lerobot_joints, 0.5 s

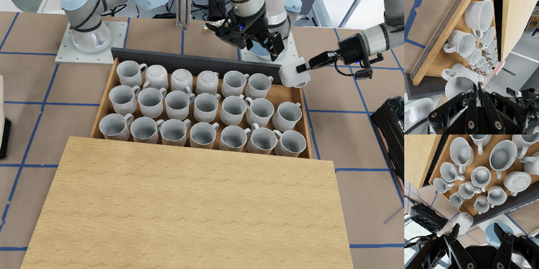R joints 134 -77 94 -123 -68 93, 303 235 264, -7 44 -89, -74 -63 -25, 87. L joints -33 -80 -124 -117 63 38, 306 370 212, 2 -82 -57, 52 -47 71, 8. Camera 878 14 795, -49 7 -87, 2 100 7
{"right_j1.pos": 133.9, "right_j2.pos": -76.9, "right_j3.pos": 94.2, "right_j4.pos": -123.3, "right_j5.pos": -68.3, "right_j6.pos": 92.8, "right_grip.pos": 100, "left_j1.pos": -33.0, "left_j2.pos": -79.5, "left_j3.pos": -123.8, "left_j4.pos": -117.4, "left_j5.pos": 62.5, "left_j6.pos": 37.9, "left_grip.pos": 9}

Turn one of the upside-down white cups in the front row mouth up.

{"right_j1.pos": 141.9, "right_j2.pos": -68.1, "right_j3.pos": 74.6, "right_j4.pos": -97.2, "right_j5.pos": -89.4, "right_j6.pos": 100.4, "right_grip.pos": 100, "left_j1.pos": -41.3, "left_j2.pos": -68.3, "left_j3.pos": -127.4, "left_j4.pos": -101.0, "left_j5.pos": 67.5, "left_j6.pos": 1.1, "left_grip.pos": 0}
